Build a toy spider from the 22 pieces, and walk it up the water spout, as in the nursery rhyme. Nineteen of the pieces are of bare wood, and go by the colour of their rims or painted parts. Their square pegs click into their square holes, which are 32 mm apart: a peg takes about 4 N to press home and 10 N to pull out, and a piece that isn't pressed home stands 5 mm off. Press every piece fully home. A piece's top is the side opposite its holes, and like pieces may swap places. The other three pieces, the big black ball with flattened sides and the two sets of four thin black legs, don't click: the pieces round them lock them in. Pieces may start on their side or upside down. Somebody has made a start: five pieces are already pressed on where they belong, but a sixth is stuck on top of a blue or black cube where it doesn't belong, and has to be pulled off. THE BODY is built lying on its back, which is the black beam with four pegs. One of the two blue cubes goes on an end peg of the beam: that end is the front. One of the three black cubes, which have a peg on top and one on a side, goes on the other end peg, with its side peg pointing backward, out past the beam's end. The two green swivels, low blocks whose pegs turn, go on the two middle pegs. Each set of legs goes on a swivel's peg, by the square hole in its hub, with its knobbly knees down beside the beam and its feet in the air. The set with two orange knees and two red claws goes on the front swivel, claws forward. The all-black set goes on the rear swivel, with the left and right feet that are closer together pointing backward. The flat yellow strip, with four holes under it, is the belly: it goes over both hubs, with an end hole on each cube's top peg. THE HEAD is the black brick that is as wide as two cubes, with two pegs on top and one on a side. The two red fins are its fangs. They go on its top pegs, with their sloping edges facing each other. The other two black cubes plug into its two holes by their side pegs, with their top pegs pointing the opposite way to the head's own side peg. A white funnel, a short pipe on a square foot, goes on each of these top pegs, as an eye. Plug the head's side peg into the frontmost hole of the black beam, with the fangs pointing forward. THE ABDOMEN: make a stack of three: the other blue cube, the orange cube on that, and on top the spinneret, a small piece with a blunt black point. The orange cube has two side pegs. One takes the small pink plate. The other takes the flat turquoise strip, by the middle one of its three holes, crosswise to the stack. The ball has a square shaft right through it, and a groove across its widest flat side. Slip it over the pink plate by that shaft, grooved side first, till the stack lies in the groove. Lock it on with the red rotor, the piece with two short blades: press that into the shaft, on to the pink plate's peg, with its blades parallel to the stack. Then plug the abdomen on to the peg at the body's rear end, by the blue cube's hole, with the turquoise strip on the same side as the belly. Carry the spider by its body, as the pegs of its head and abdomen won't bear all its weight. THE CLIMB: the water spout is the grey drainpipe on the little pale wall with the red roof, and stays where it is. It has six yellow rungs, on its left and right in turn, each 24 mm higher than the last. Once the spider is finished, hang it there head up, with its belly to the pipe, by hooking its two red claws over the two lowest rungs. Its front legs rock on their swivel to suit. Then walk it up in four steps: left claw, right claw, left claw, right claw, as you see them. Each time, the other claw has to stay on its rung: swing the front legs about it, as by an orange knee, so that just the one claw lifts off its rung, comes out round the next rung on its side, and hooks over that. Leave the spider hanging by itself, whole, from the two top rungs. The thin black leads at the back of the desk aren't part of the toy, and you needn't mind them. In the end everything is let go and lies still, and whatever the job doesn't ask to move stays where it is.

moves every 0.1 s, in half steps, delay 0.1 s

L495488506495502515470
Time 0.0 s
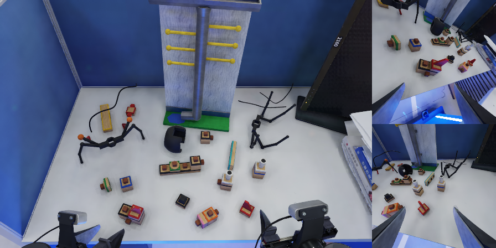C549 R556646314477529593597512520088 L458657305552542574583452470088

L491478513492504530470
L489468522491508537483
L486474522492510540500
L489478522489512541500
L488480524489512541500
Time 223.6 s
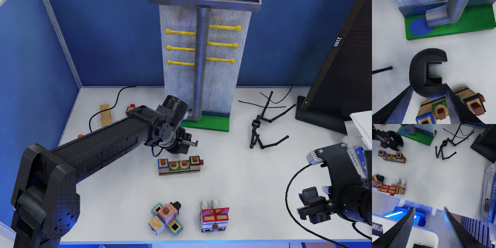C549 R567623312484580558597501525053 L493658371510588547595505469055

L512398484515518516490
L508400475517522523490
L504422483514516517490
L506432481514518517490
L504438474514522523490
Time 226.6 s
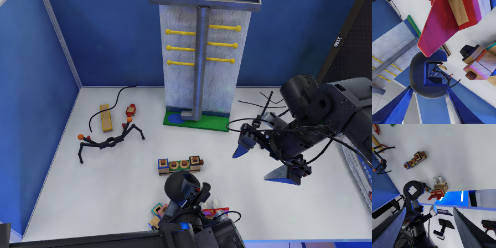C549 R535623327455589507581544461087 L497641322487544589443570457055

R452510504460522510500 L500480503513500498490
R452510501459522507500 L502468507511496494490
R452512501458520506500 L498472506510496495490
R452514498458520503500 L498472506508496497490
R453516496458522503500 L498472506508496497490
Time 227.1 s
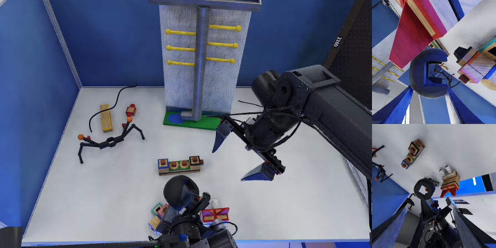C549 R524626331450586489570533437087 L497644321488540591439569461055

R453516494457522500500 L499476504507496495490
R454516495457520500500 L499486502
R456518493459520499500 L499494502
R463516491463518497500
R469510489470514498500
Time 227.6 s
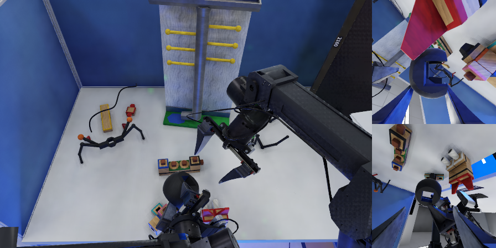C549 R513632332447580472559511420087 L497641322487538592441571462055

R478508489480508499500
R483506486486506498500
R485506487489504501500
R486506488492504501500
R488510490492502501500
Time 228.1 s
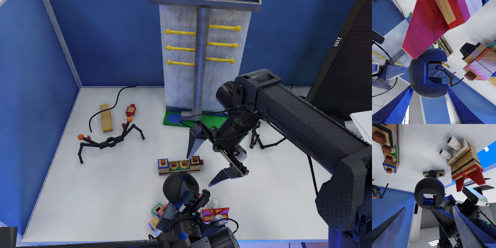C549 R508635331447578467554502416087 L497641322487538592441572462055

R488508490490502499500
R488508490490502499500
R492502491493502499500
R495498490
R498498493
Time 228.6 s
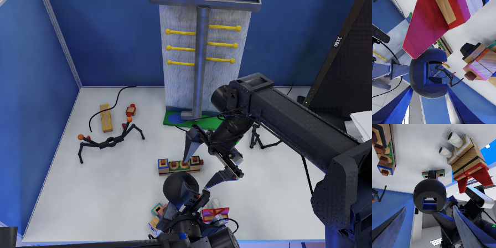C549 R506637330447577465553498416087 L497641322487538592442572462055

R499496492
R499496492
R499496492
R499496492
R500496494
R500496497
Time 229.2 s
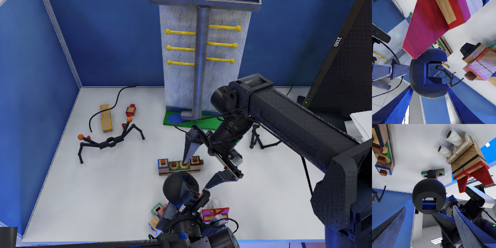C549 R506637330447577464553497415087 L497641322487538592442572462055

hold
hold
hold
R489508498503498503500
R481518494503496503500
R481518497
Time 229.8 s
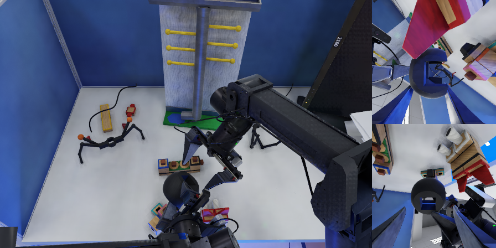C549 R505638329447576463554497416087 L497641322487538592442572462055

R486518498
R489520498502500501500
R490518496
R489514498
R492508501
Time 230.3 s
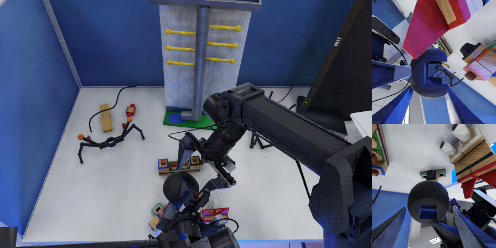C549 R502642327447576463555498417087 L497641322487538592442572462055

R493508499
R491512498
R491512498
R494508500
R499504502
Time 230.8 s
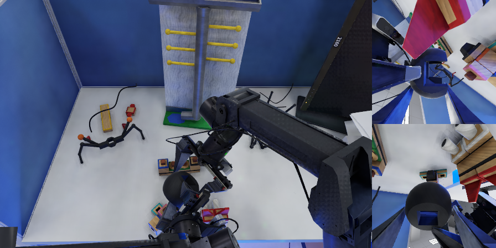C549 R500643326447576463555498417087 L497641322487538592442572462055

R499502502502500501460
R499502502502500501460
R500502500500500500460
R499502502502500501460
R499502502502498501460
